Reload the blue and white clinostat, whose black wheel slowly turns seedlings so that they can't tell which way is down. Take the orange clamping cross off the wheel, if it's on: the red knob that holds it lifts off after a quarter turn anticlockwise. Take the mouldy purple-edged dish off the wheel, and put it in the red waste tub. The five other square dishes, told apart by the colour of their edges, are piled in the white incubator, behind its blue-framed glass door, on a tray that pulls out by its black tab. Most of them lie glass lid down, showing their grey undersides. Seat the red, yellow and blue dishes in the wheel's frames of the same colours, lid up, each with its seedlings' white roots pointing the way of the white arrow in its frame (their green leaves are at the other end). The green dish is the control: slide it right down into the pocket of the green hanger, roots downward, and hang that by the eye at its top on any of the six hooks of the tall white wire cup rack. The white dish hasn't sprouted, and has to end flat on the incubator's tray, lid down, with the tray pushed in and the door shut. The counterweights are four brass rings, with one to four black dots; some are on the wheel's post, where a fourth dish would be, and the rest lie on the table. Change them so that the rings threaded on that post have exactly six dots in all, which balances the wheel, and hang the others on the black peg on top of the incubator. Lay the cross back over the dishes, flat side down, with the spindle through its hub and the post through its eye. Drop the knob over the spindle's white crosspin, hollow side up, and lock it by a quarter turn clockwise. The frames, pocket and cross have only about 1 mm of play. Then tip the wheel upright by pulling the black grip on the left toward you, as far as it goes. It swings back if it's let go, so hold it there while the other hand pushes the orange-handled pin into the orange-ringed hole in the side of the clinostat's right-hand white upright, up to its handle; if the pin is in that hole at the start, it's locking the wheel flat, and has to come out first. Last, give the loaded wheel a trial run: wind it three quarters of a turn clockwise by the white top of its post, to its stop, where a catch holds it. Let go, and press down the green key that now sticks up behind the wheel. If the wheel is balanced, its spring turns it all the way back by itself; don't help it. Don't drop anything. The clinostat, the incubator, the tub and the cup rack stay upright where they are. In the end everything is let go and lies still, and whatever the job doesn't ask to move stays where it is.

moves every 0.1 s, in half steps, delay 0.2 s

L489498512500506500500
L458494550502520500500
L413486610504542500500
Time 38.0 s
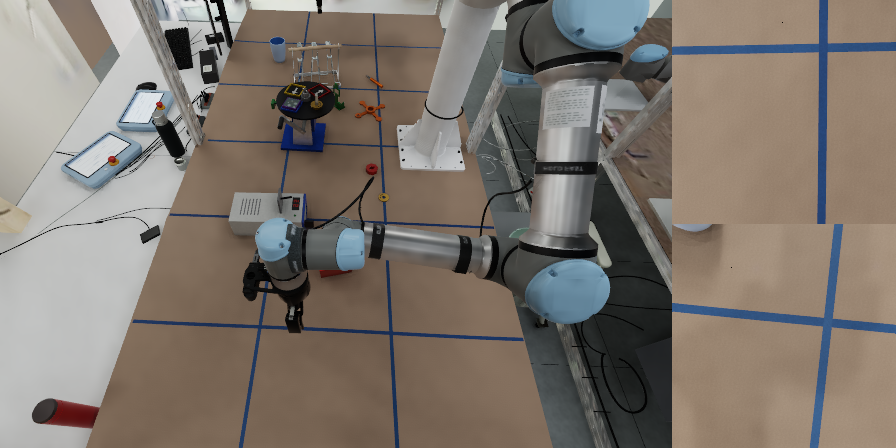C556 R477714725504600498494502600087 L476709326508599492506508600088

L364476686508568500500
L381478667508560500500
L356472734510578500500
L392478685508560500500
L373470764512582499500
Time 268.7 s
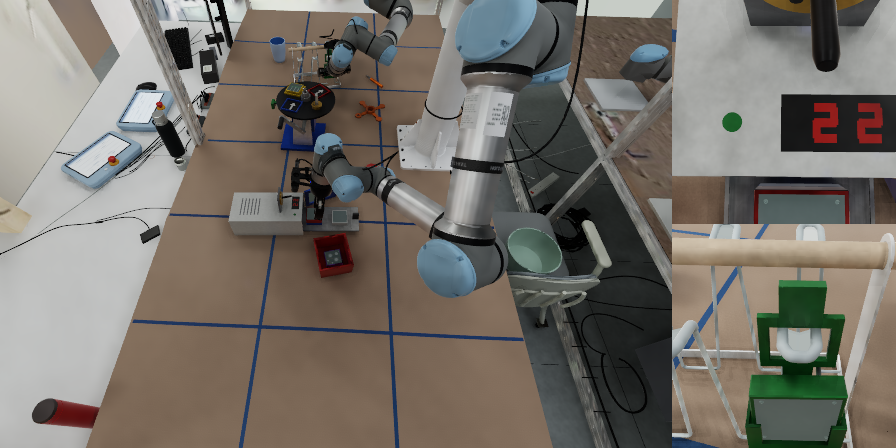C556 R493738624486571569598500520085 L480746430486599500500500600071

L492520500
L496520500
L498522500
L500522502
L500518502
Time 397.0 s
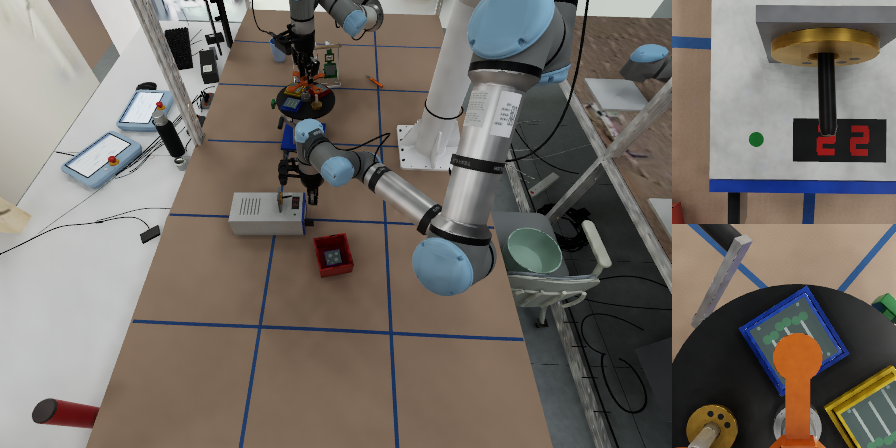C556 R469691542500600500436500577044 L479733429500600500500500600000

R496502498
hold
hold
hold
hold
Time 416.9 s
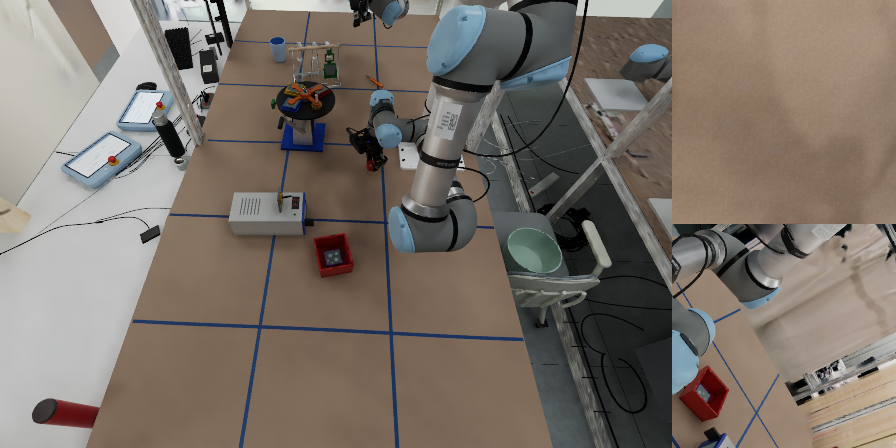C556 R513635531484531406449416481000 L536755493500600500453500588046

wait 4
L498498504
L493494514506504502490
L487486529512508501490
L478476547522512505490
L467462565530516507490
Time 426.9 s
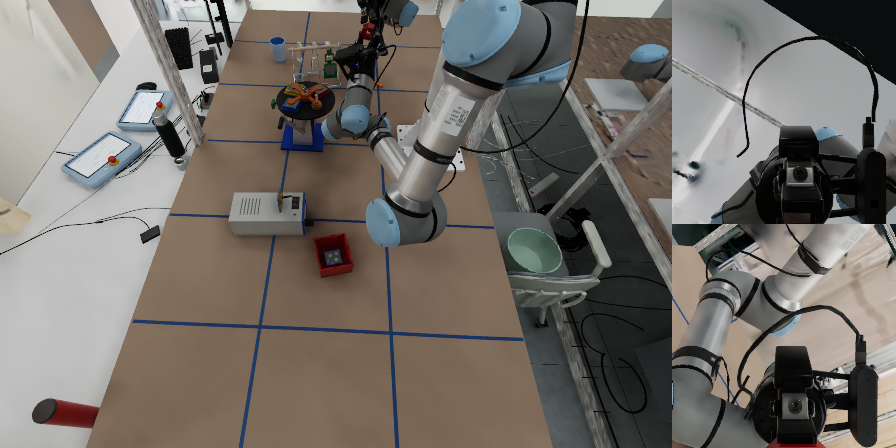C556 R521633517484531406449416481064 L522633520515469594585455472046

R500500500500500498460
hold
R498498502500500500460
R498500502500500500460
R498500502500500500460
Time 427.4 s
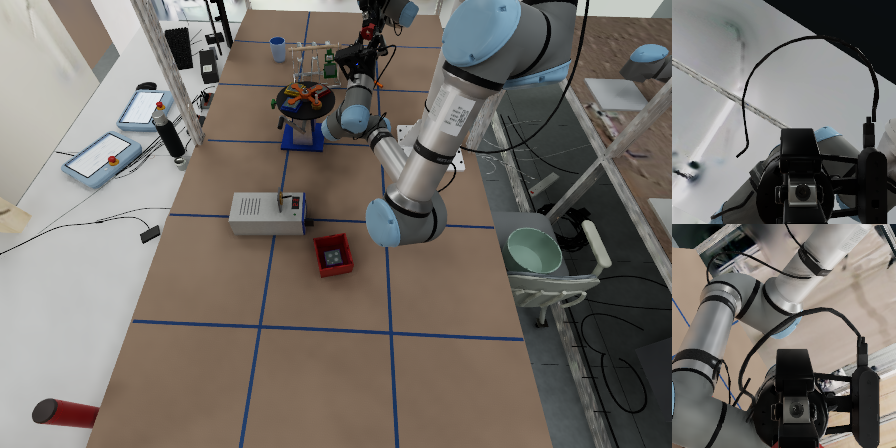C556 R521634517485531406449416481046 L522633520515469594585455471046

R498500502500500502460
hold
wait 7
L500500498500500500516
L500500498500500500516
L500500498500500500516
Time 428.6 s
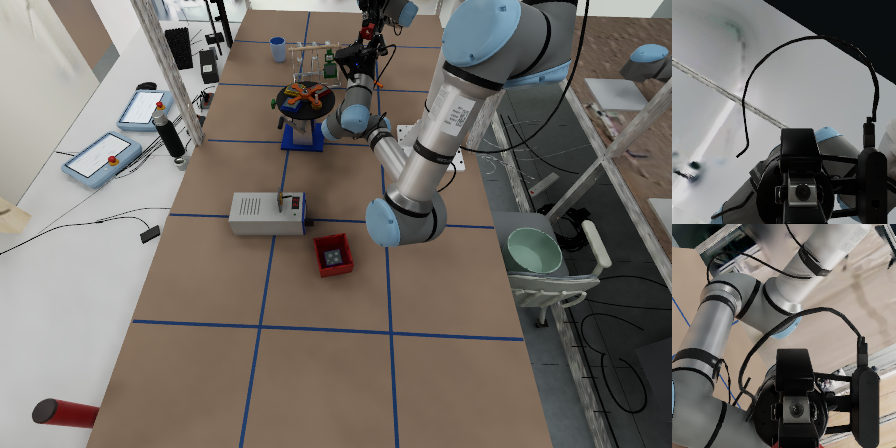C556 R521634517485531406449416481046 L522633520515469594585455472046

L500500498500500500516
L500500498500500500511
hold
hold
hold
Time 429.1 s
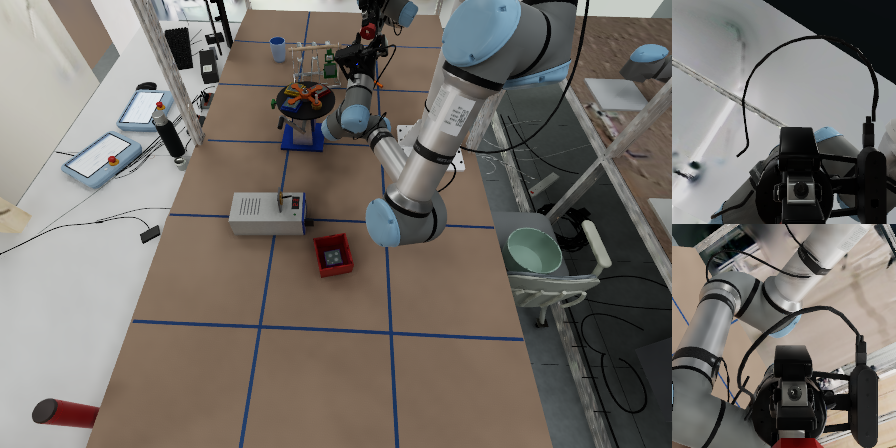C556 R521634517485531406449416481046 L522633519515469594585455472062

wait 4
L500502492
L497506484
L497508478
L495508476
L495510476
L495508476
L495508478
L495508480
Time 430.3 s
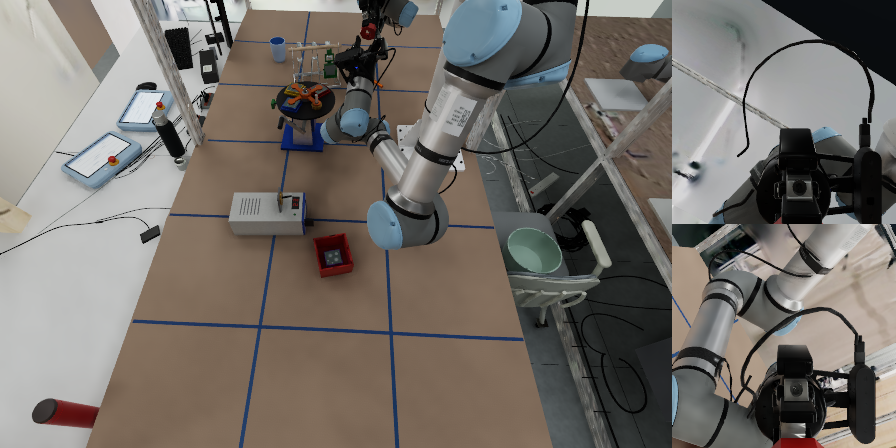C556 R521634517485531406449416481046 L522634516515469594585455471062

L497508482
L497508484
L497508486
L497508488
L497506488
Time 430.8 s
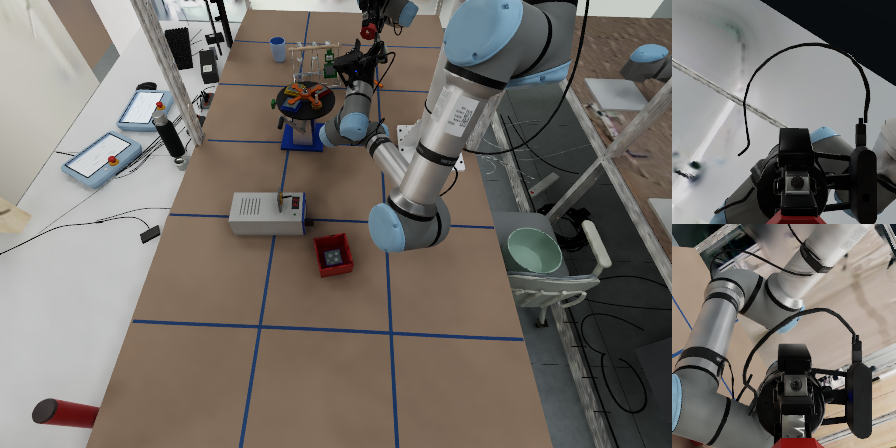C556 R521634517485531406449416481046 L521635513515469594585455471062

L496506490
L496506490
L496506492
L498506492
L498506492
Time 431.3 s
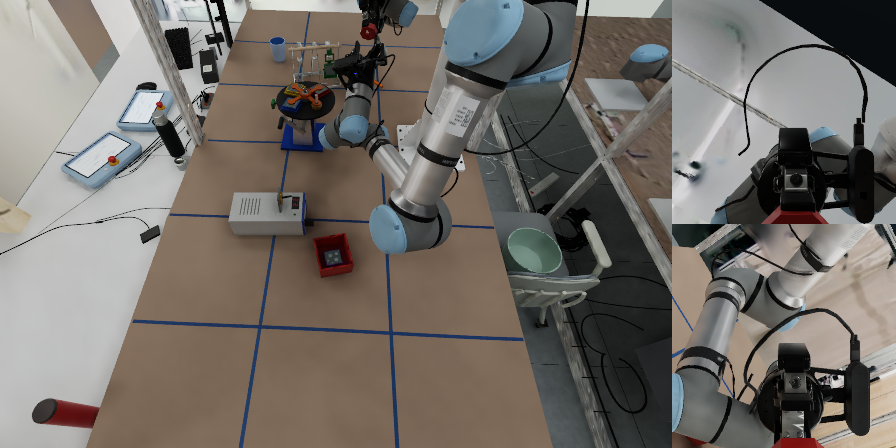C556 R521634517485531406449416481046 L521635511515469594585455471062

L498506492
L498506492
L498506492
L498506492
L498506492
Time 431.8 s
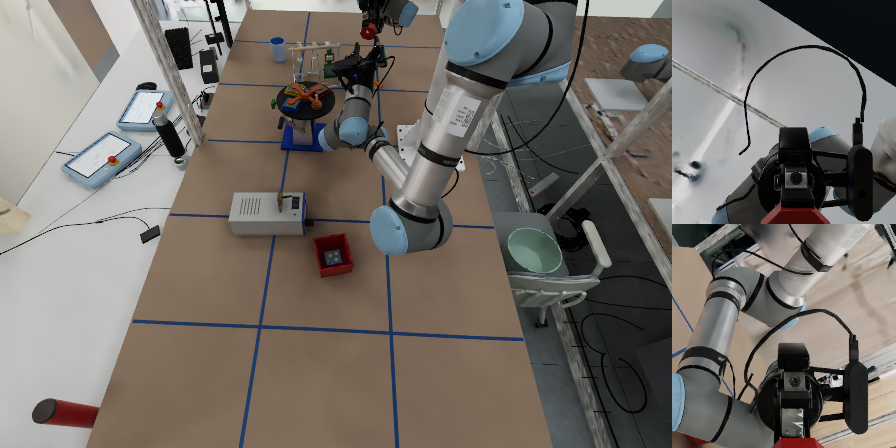C556 R521634517485531406449416481046 L521636510515469594585455471062

L498504492
L498504494
L498504496
L498504496
L498504498
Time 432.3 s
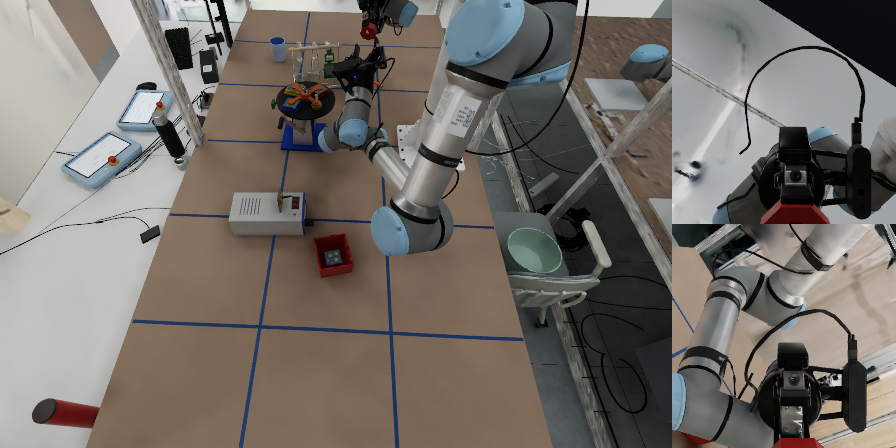C556 R521634517485531406449416481046 L521636509515469594585455471062

hold
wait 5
L488514503492494502500
L460550506472480505500
L434590501452466510500
L430600497448464510500
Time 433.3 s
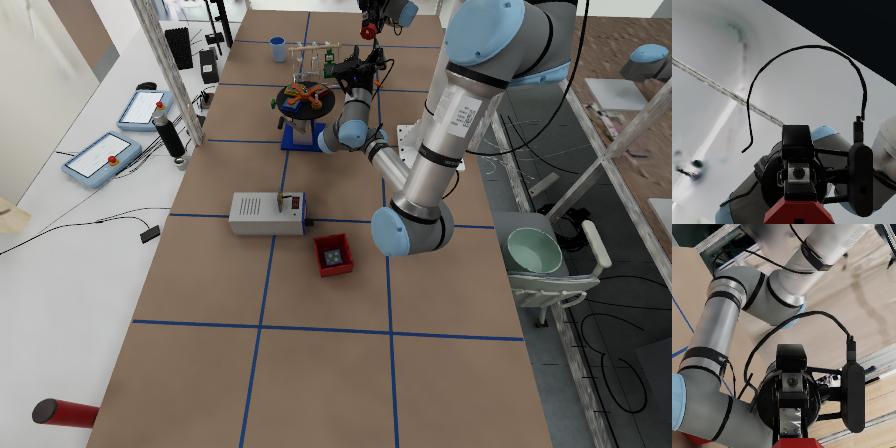C556 R521634517485531406449416481046 L519638509514471595585455474062

L444582494458470508500
L462554494472480505500
L480530495484490503500
L490512498492494502500
L496504498
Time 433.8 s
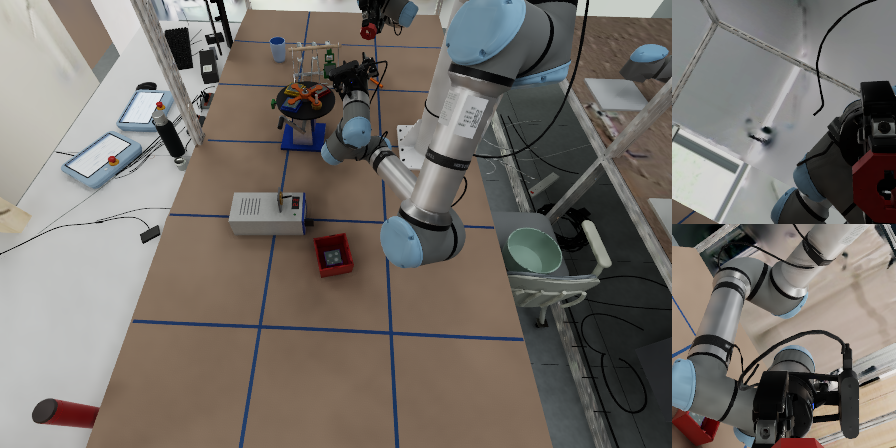C556 R521634517485531406449416481046 L511650509500492600589455497062

hold
hold
hold
hold
hold
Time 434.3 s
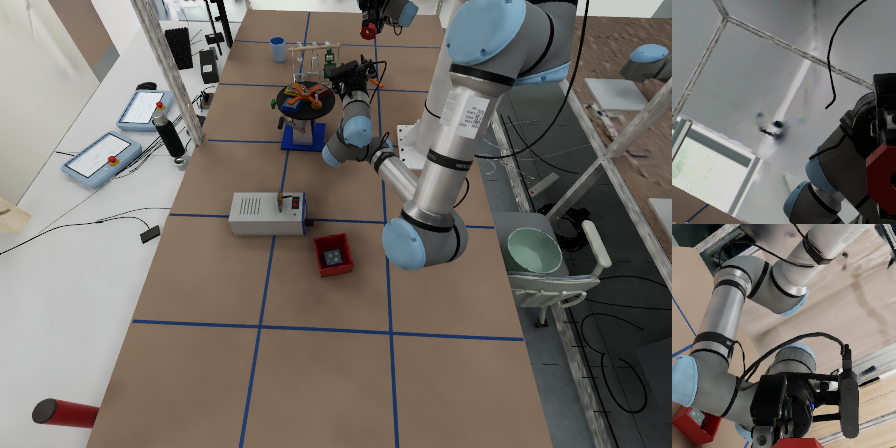C556 R521634517485531406449416481046 L511650508498494600590456499062

L496502504
L487512515496496500500
L469524529488488501500
L450544544480480503500
L432564559470470503500
L419582565460464506500
L409602568452460508500
L403620562444460512500
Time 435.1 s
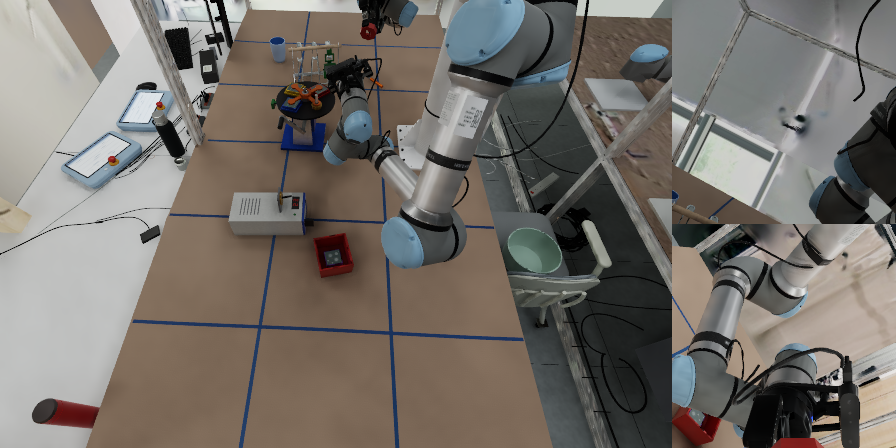C556 R521634517485531406449416481046 L504656514489503599590457512062

L402634552437460515500
L408642538433462517500
L415646524429466517500
L426642509429470517500
L438632497433474517500
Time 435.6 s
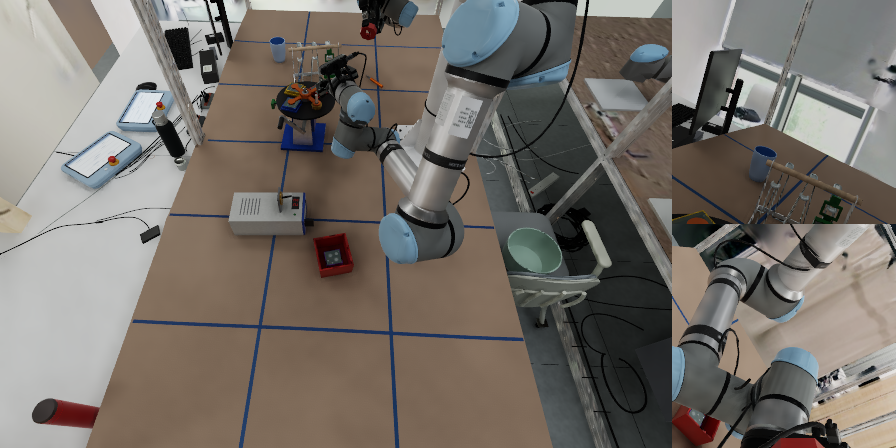C556 R521634517485531406449416481046 L489675522467531589586472542062

L451616488439480515500
L463594484448486512500
L475568485460490510500
L486544491474494507500
L494526494486496505500
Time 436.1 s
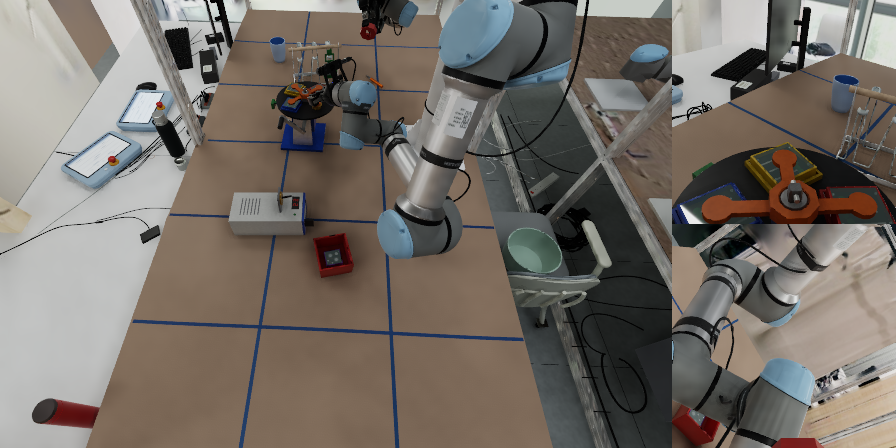C556 R521634517485531406449416481046 L480693521454554571582495557062

L498514498494498502500
L500506500
hold
hold
hold
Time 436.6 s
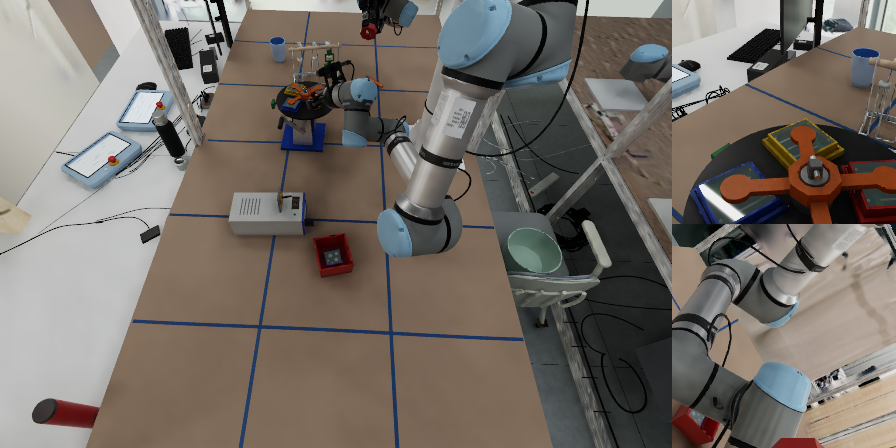C556 R521634517485531406449416481046 L479695520452557567581500559062

hold
R492508500504502494490
R472530503513510479490
R442562512526524461490
R413594526538540440490
R390618545547556424490
R377630563550568414490
R377626577550574412490
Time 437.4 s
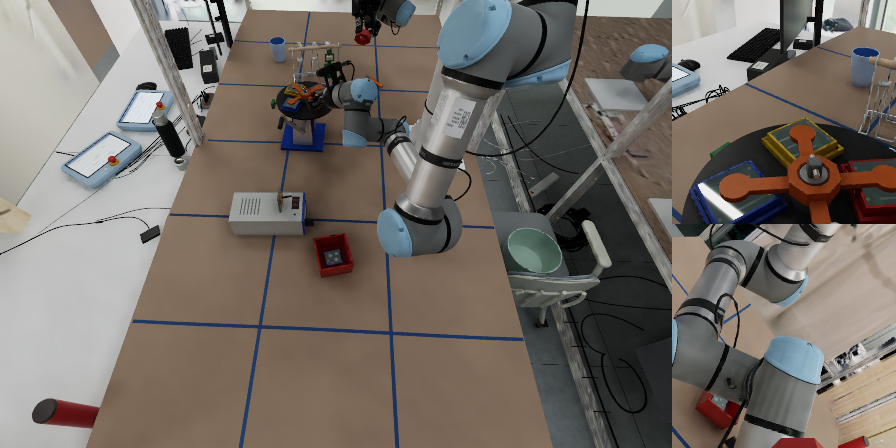C556 R514642519481544412433429478046 L479696520452557566581500559062

R391610583545574420490
R417582572533562439490
R446552552522542459490
R469530531513526475490
R483514517507514488490
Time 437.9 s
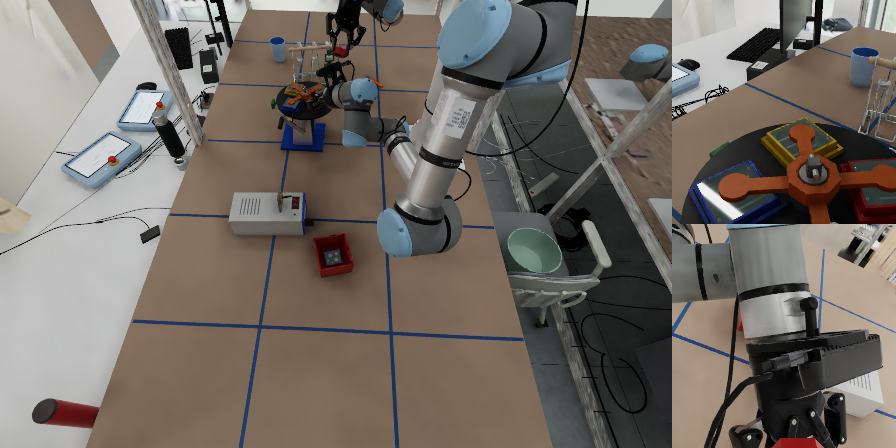C556 R498658529478571433406466495046 L480696520452557567581500559062

R492506508504506494490
R496502504
hold
hold
hold
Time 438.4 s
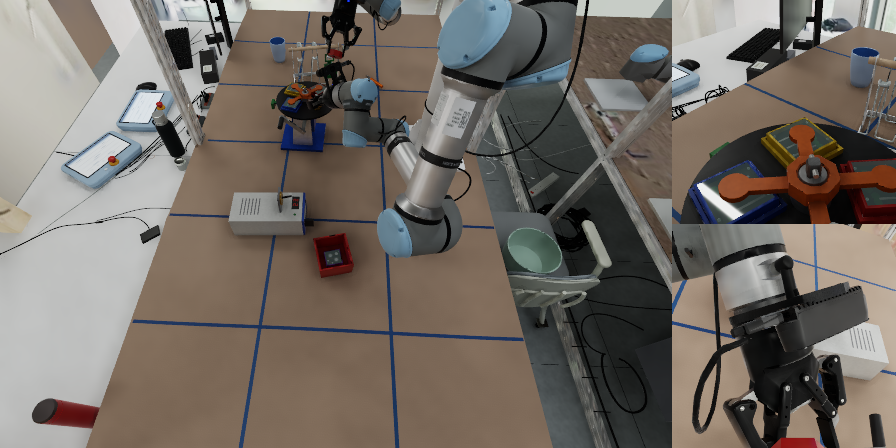C556 R496660531478574437404471499046 L480696520452557567581500559062

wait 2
R490512498502506496490
R464544498511520484490
R428588501527542467490
R394630506542566450490
R371656519555588436490
R367664536563606429490
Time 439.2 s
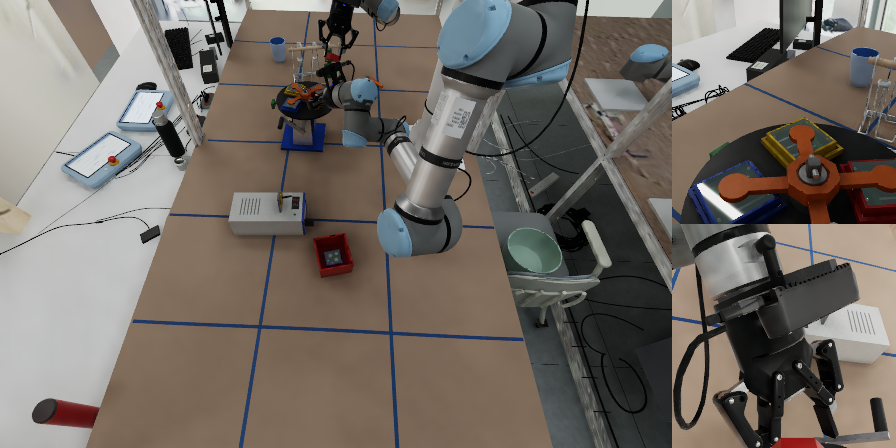C556 R490667531478580444402479508046 L480696520452557567581500559062

R376650551567616429490
R396624560567618435490
R423592561562606447490
R450560550550584460490
R471534535533556475490
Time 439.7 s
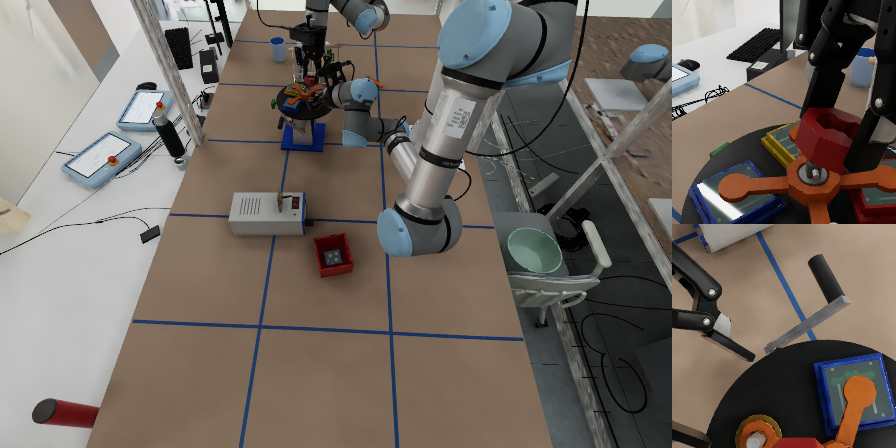C556 R471690537491598484418502558046 L480696520452557567581500559062

R485516521519532485490
R493506512510516494490
R496502506506508498490
hold
hold
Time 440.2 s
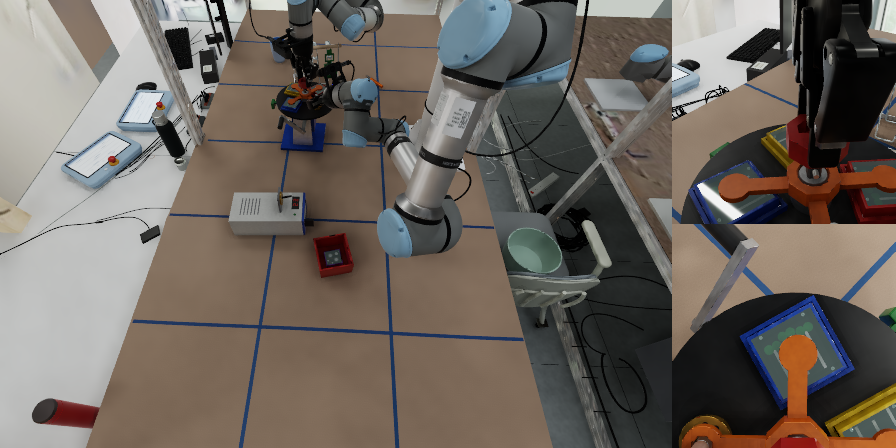C556 R468694542500600499434500575046 L480696520452557567581500559062

hold
hold
hold
hold
R502506498 L500500500498500500460
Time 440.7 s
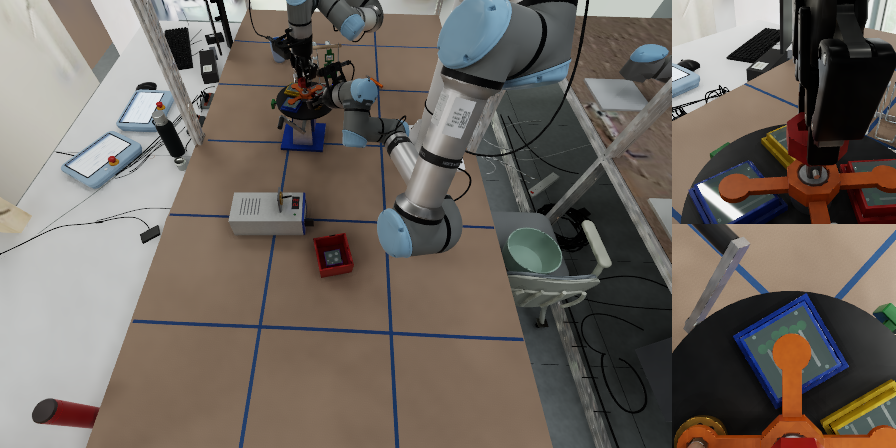C556 R467694542500600501435499576046 L480696520452557567581500559062

R502512498 L500500500498500500460
R502518498 L496506506498500500460
R502522498 L493508512
R502520500 L493508512500500500460
R502516502 L491514512500500500468
